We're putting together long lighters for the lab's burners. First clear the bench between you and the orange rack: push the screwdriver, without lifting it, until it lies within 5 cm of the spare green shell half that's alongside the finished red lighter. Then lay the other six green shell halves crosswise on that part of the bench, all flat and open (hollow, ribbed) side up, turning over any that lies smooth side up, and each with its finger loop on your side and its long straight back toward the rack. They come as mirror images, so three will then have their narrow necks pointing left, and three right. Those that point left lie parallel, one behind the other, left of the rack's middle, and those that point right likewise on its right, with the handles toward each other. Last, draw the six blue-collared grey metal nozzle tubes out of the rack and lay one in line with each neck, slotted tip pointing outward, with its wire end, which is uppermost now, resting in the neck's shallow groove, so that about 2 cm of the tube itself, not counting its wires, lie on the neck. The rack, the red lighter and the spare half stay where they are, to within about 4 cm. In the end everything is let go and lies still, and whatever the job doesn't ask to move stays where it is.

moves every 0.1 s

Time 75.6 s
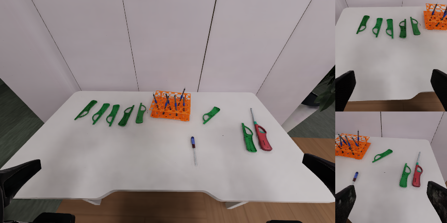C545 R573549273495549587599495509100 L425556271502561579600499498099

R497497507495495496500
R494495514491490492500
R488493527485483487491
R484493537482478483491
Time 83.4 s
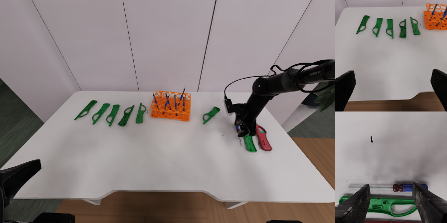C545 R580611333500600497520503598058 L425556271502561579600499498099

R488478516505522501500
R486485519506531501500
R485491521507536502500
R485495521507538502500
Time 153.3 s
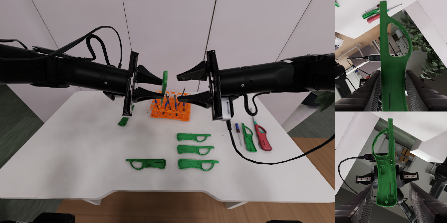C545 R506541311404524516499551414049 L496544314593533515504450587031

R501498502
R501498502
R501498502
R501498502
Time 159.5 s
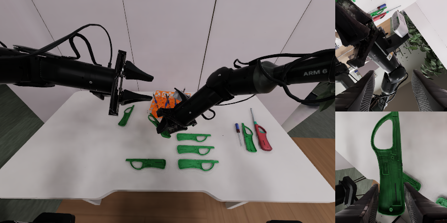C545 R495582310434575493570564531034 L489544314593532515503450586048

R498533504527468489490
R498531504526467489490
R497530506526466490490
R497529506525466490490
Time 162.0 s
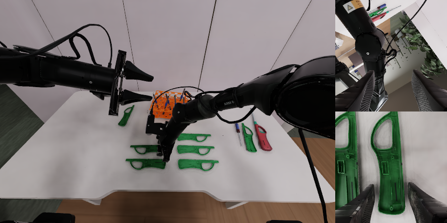C545 R490616312464593500502501600046 L489544314593532515503450586048

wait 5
R500488500 L497506506505503505500
R500477500 L494512511511506509500
R509469502500503499500 L489520520520512515490
R518465503500505498500 L485526527526516519490
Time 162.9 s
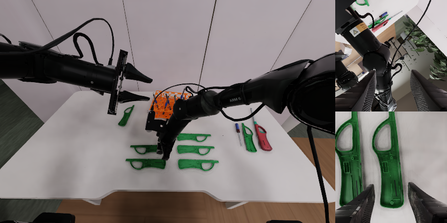C545 R490612312463593500505502600046 L487546317591538514512442581044

R540472507499512496500 L480530530528519521487
R559481510497518494500 L477533530528520522492
R572487512496523492500 L473535530527521522489
R575488513497524492500 L471536531526522523492
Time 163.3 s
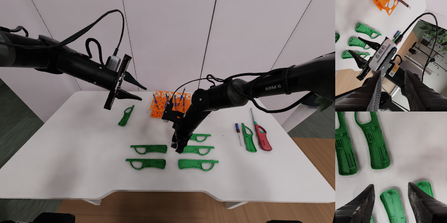C545 R506605314468595503523504597046 L480557326583556509543428555029

R575488512497525492500 L469537533525524523491
R575488511497525492500 L468538534524525523494
R575488511497525491500 L467539536523526523494
R576488511497524491500 L467540537522527523500
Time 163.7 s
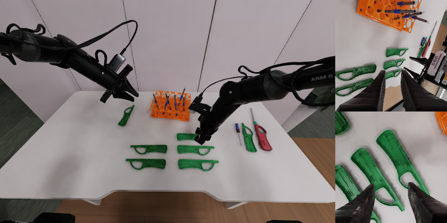C545 R533601319480598508555505584046 L468571339566575505574434515018

R571489510497522492500 L467541538521527523500
R565490508497521493500 L468542539520528523500
R550492505497516494500 L469543541519528523500
R538493503498511495500 L470543544518529524500
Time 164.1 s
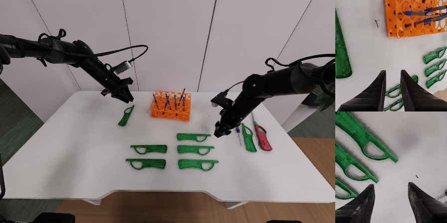C545 R553599322488599508573503569046 L457585352547588504586455477018

R522494501499506497500 L470544545518529524500
R512494502500502498500 L470544545517529524500
R505495502 L473542543516529523500
R504495502 L476540543515529522500
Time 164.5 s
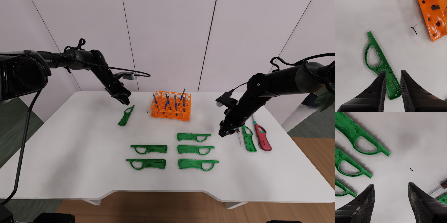C545 R556599322489599507575503566046 L447599365525597507581483444018

R504495502 L481530535512524518500
R504495502 L486523528509519515500
R503495502 L493512518506511509500
R502497502 L499504511504506504500
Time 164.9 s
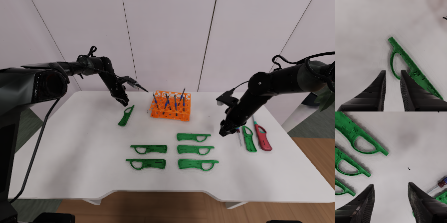C545 R557598322490599508575502566046 L442607372513599510570498429018

L502500507503503501500
L503499506503502500500
L503500505
L503500505
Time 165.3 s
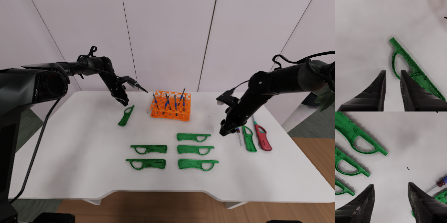C545 R557598322490599508575502566046 L442607372512599510569499428018

L503500504
L503500503
L502500502
hold
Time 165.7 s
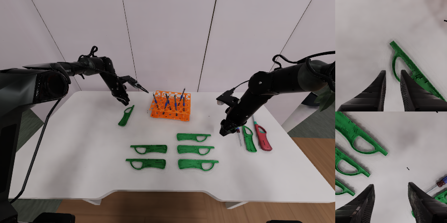C545 R557598322490599508575502566046 L443607373512598512569500427018

hold
hold
L501511500
L502522500
L501526500
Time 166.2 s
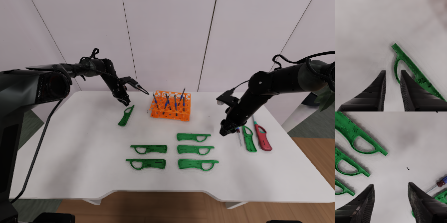C545 R557598322490599508575502566046 L443610374512598514569501427018

L501526497
L501519496
L501513497
L501508497
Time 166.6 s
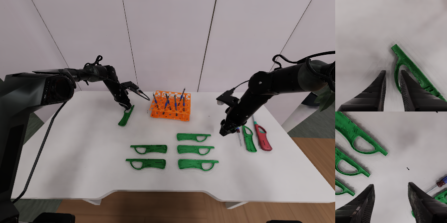C545 R557598322490599508575502566046 L443616374512598513568502427018

L501505497
L501503496
L501503496
L501503496
L501503496
L501502497
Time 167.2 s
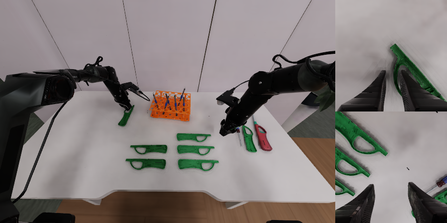C545 R557598322490599508575502566046 L443616374512598513568501427018

L501501498
L501500499499500500482
L500500499499500500482
L500500499500500500495
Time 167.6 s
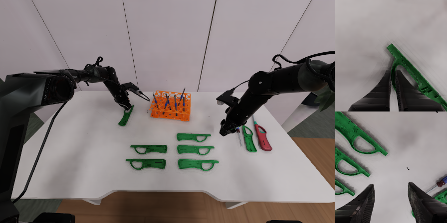C545 R557598322490599508575502566046 L443617374512598512568501427005

L500500500500500500495
L500500500500500500495
L500490499
L500481499
L500473500
L500466501
L500472503
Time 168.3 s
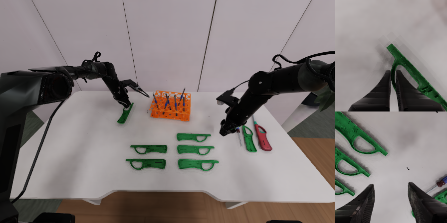C545 R557598322490599508575502566046 L443612373513599511568500427005

L499482503
L499490502
L499493502
L499494502
L499493502
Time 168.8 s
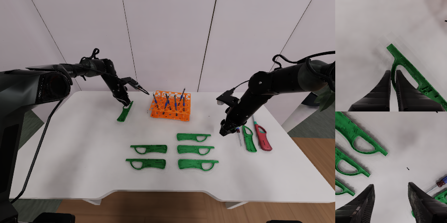C545 R557598322490599508575502566046 L443609373513598512568500427005

L499494502
L499495502
L499497501
hold
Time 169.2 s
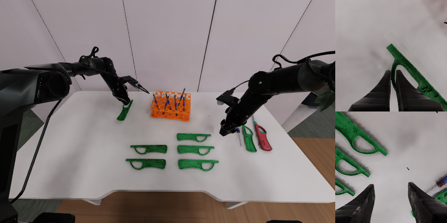C545 R557598322490599508575502566046 L443607374513598513568501427005

hold
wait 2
L504497488499491500495
L508494475499483500495
L515490459500472500495
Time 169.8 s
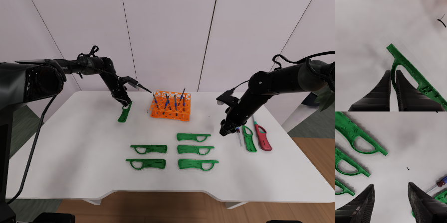C545 R557598322490599508575502566046 L444605367510599512576500435005

L519487451501464499495
L521487448502460499495
L521488449502458499495
L520493453501458499495
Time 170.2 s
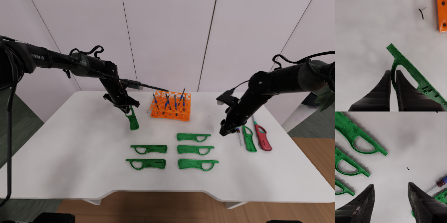C545 R557598322490599508575502566046 L452600349503599515597501474005

L519497456501458499495
L519503460501458499495
L519507463501458499495
L519513468501458499495
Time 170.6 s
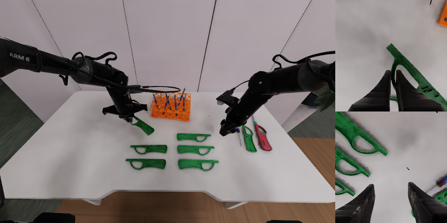C545 R557598322490599508575502566046 L459599335495599516598502521005

L519516472501458499495
L518520475500458499495
L518524474499459500495
L511534478498468501495
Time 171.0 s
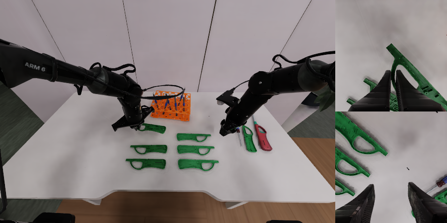C545 R557598322490599508575502566046 L467604327490598515578499563005

L506540483498478501495
L500537490498489501495
L499532495499495501495
L499521497
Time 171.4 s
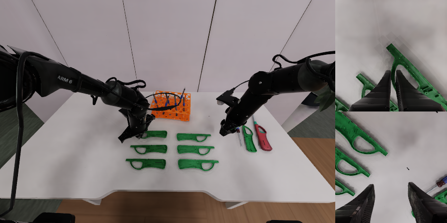C545 R557598322490599508575502566046 L468613324487598512568500574005

L498513498
L498508497
L498507497
L497507497
L497507497
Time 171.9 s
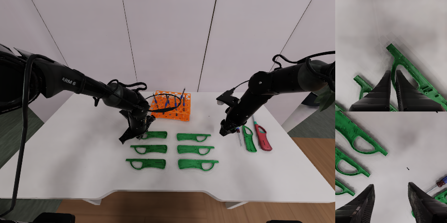C545 R557598322490599508575502566046 L468615324487598512567500574005

L498506497
L498504498
L499502499500501500514
L500501500500500500509
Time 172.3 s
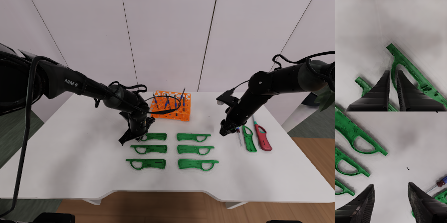C545 R557598322490599508575502566046 L467616323486598511568501574008

L500500500500500500505
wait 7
L500488501
L500476501
L501474505504508497500
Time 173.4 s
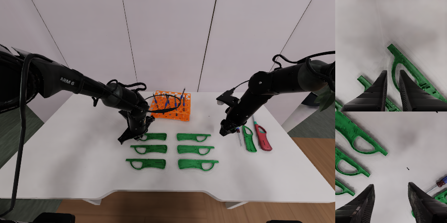C545 R557598322490599508575502566046 L467613323486598512569501573014

L503476508508516494500
L504485508513525490500
L506493508516530488500
L509494506519533488506
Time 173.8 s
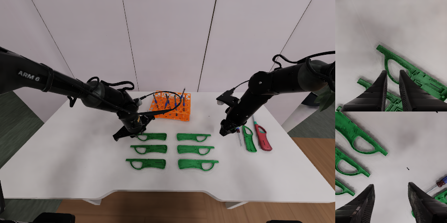C545 R557598322490599508575502566046 L468609324502597526584485552015

L514492504521534488506
L522487504523533488505
L529483504524532488500
L534481506522528488500
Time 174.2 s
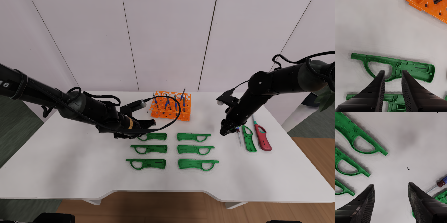C545 R557598322490599508575502566046 L475607325527587540593466511021

L526483509520519493500
L528481515523517494500
L532479523527517496500
L538479528530518498500
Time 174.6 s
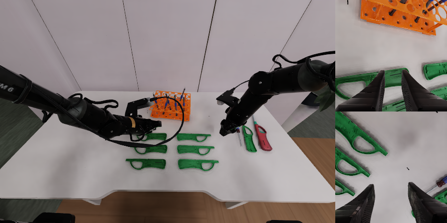C545 R557598322490599508575502566046 L483603328542576551590459487021

L536480535533515503500
L533478543535509506500
L525479548536503512500
L517481548536499516500
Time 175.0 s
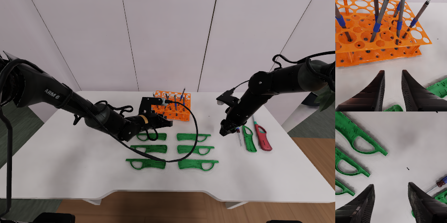C545 R557598322490599508575502566046 L494599340547557567588475460021

L506485543533495520500
L499488539531492522500
L495491529523491520500
L493492521517492516500
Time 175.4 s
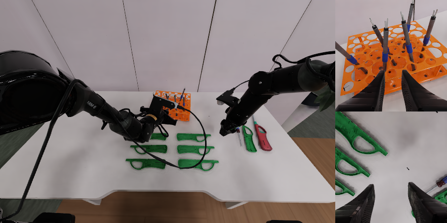C545 R557598322490599508575502566046 L496598353531540586592512462021

L495493512510495509500
L497493507506497504500
L499493505504498501500
L500493504503498500500
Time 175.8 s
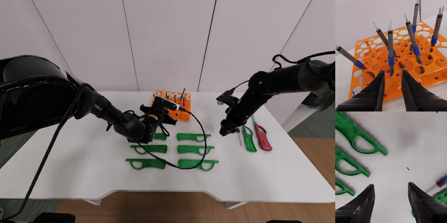C545 R557598322490599508575502566046 L495597354526537589591520464021

L500494504
L500494503
L500495502
L500497502
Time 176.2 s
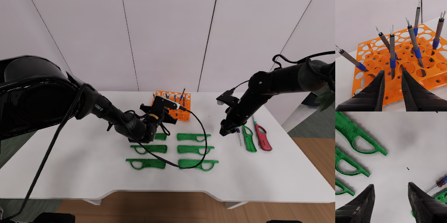C545 R557598322490599508575502566046 L495596355525536590592521466021

hold
hold
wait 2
L504504511499500499500
L507507522499500498500
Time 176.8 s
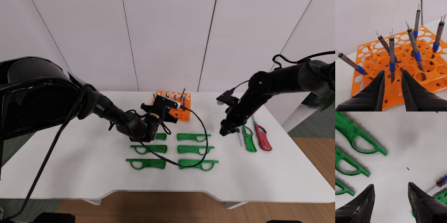C545 R557598322490599508575502566046 L496596357525534590592520467021

L507509525
L504511522
L502510515
L502508510
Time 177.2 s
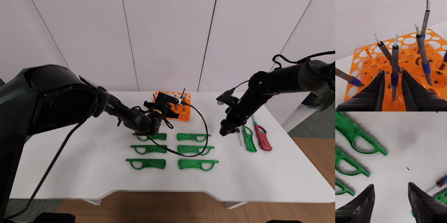C545 R557598322490599508575502566046 L497598364524534591593518468021

L502506505
L501504502
L500503501
L500502500
L500502500
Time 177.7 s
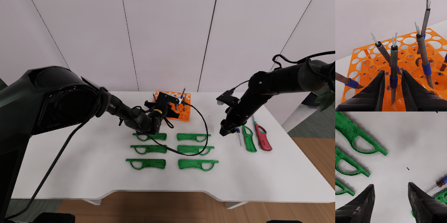C545 R557598322490599508575502566046 L498599365525535591593518468021

L500502500
L500502500
hold
L500500501500500500484
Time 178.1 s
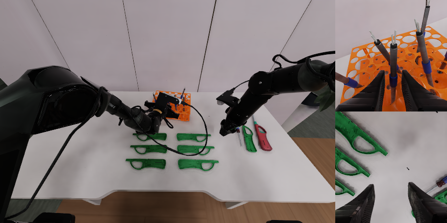C545 R557598322490599508575502566046 L498599365525536590592519467016

L500500500500500500484
L500500500500500499494
hold
hold
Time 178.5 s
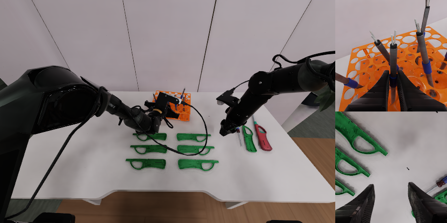C545 R557598322490599508575502566046 L498599365525536590592519467009

hold
L497499499501499495491
L494498498502500491491
L492494498503500489491
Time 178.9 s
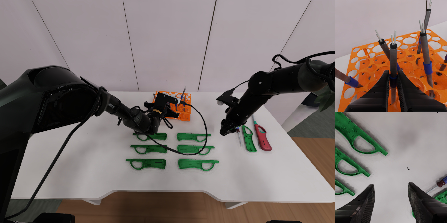C545 R557598322490599508575502566046 L497599365527533590593513467009

L491491498503500489491
L494482498502500493491
L496472498502500496491
L498462499
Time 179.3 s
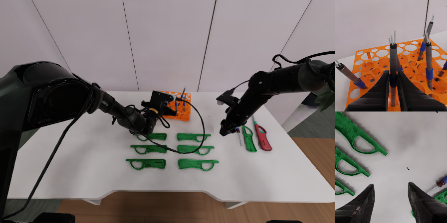C545 R557598322490599508575502566046 L496596364530530591594507467009

L499459499
L498466499
L497474498
L497486498
